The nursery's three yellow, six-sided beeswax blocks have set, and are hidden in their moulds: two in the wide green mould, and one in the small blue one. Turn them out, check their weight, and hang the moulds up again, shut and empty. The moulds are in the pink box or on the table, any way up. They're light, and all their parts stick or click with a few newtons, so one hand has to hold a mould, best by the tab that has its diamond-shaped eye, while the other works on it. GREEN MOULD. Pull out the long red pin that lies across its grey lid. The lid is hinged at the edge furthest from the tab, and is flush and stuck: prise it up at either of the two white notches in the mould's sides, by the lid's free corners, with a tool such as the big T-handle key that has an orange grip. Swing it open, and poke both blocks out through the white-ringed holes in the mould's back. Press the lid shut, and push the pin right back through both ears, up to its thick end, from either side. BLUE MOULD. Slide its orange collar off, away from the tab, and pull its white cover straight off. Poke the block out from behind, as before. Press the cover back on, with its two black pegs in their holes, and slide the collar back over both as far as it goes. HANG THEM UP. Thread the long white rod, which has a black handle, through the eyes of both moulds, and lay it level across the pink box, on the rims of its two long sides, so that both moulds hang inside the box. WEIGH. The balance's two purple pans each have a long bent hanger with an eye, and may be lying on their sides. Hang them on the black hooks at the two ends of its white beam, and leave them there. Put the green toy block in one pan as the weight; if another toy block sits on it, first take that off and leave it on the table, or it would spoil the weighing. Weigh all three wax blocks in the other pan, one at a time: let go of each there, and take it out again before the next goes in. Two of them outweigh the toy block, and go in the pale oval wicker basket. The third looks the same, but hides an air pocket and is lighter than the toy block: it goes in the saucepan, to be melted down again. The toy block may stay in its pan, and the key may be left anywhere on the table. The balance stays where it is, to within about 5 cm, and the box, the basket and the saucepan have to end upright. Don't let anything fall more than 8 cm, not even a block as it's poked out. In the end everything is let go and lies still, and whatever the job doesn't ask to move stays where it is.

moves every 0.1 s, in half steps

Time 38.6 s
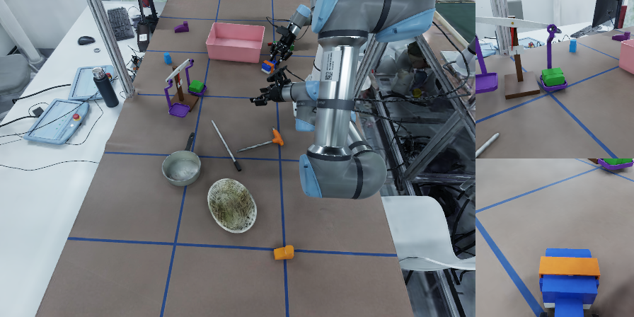C553 R555747603451571449427499568045 L523717500431552549558500581078

R496504494500500500460
R498502496500500500460
hold
R500500498500500500470
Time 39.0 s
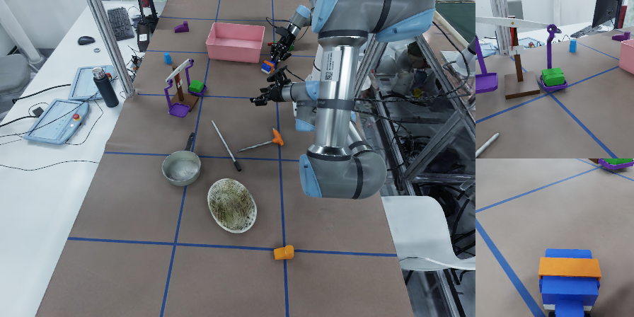C553 R555747602451571449427499568029 L523717500431552549558500581078

R502500500500500500471
R502500500500500500471
R502500502500500500471
R500474500
R500450500500502498490
R487436477499518478490
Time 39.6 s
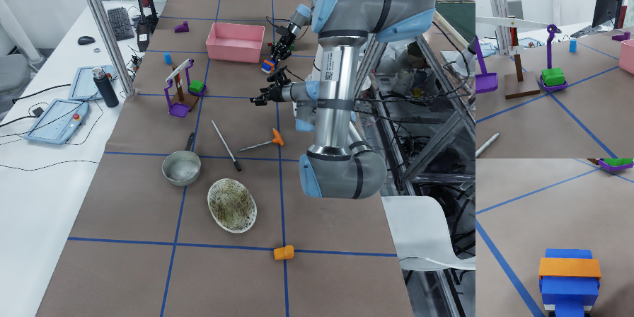C553 R555746602451571449427499568029 L523717500431552549558500581078

R474428455496534456490
R461432430495552432490
R448436414494566416490
R442440402494574404490
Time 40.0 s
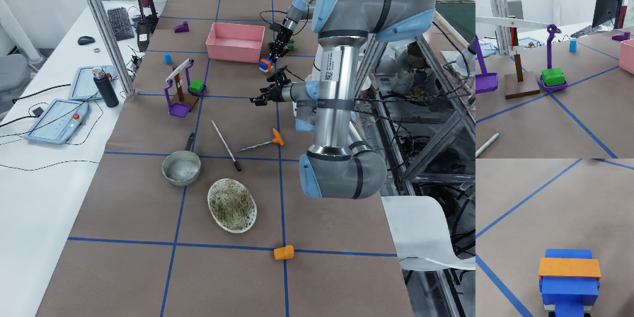C553 R551738595462581456443517580029 L523717500431552549558500581078

R439442397494580398490
R437448393493582396490
R437450391493584394490
R435458389495584394490
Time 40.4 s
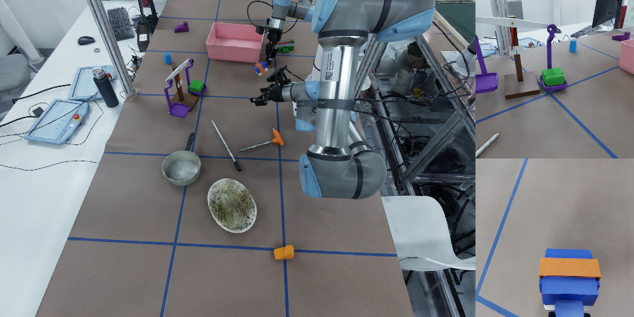C553 R544733582486592463484535592029 L523717500431552549558500581078

R435464387495582394490
R435474387495582394490
R433480385495582394490
R433486385493582392490
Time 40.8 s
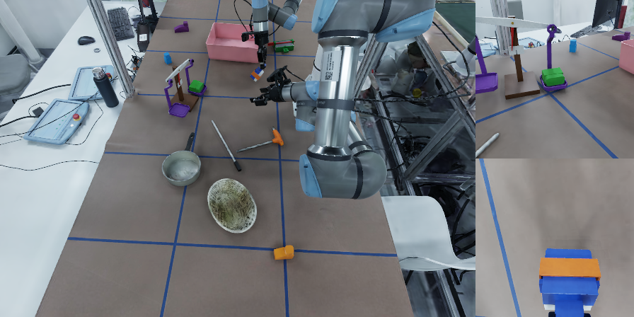C553 R537731568514591461532534589029 L523717500431552549558500581078

R433492385493582392490
R433496387493580396490
R435500391496578398490
R450512420497556424490
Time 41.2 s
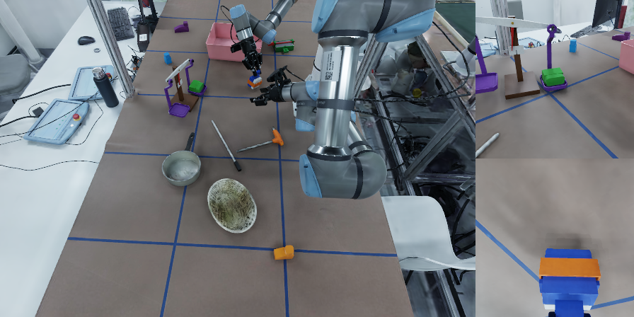C553 R530731555534580450567517572029 L523717500431552549558500581078

R466524449498538448490
R481522475499520470490
R489516488499510484490
R494508496500504492515
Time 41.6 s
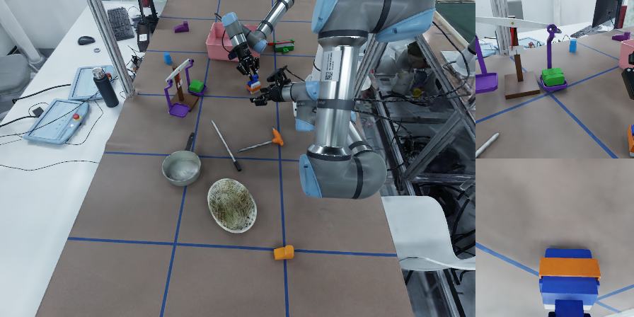C553 R526734549542571444579501561029 L523717500431552549558500581078

R496502498500502496515
R496500500500500500515
R498498500500500500515
R498498500500500500510
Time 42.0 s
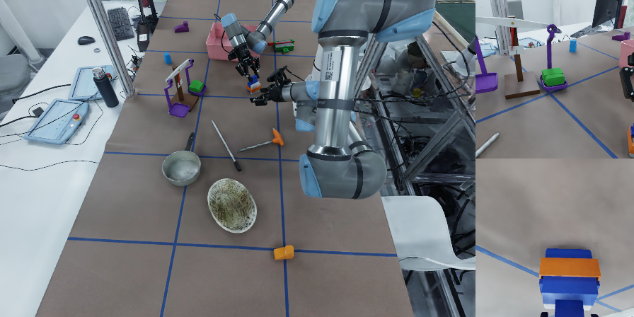C553 R526734549543571444580500560044 L523717500431552549558500581078

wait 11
R500472500
R500444500500502500500
R498436500516530499500
R496436502532556497500
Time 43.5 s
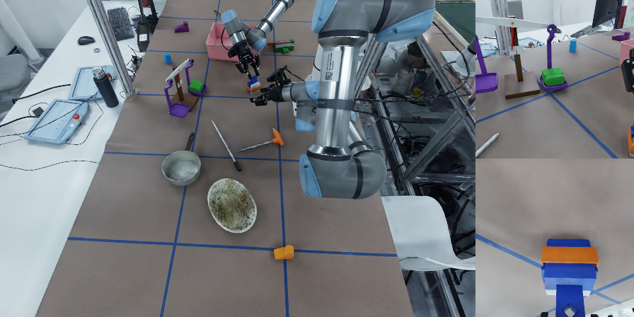C553 R526730549542571443580500560043 L523717500431552549558500581078

R496452502550584494500
R498468504560602491500
R498478504566614491495
R498484508570620491495
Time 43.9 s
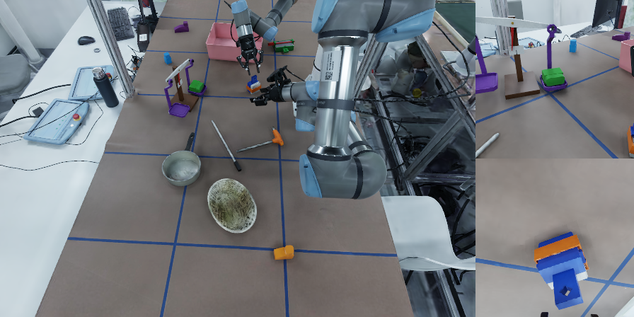C553 R524724548522583449597487520043 L523717500431552549558500581078

R498486508570622491493
R500488510572622491490
R500488510572622491500
R500486510572622491500
